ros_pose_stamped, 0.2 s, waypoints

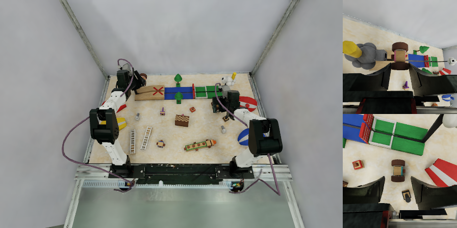R 408 -264 74, 75 16 -65, 21 -98 0, 79. L 533 244 176, 86 -25 -45, 0 -87 49, 51. Camera -156 12 972, 49 4 -87, 1 -100 -4
right_pose: {position: {x: 0.4079, y: -0.2644, z: 0.0744}, orientation: {x: -0.902, y: -0.098, z: -0.418, w: 0.045}}
right_gripper: {position: 0.0787}
left_pose: {position: {x: 0.5333, y: 0.2441, z: 0.1756}, orientation: {x: 0.842, y: 0.127, z: 0.476, w: 0.221}}
left_gripper: {position: 0.0513}

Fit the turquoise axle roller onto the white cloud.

right_pose: {position: {x: 0.4079, y: -0.2645, z: 0.0744}, orientation: {x: -0.902, y: -0.098, z: -0.418, w: 0.045}}
right_gripper: {position: 0.0779}
left_pose: {position: {x: 0.5380, y: 0.2501, z: 0.1766}, orientation: {x: 0.837, y: 0.134, z: 0.486, w: 0.212}}
left_gripper: {position: 0.0101}
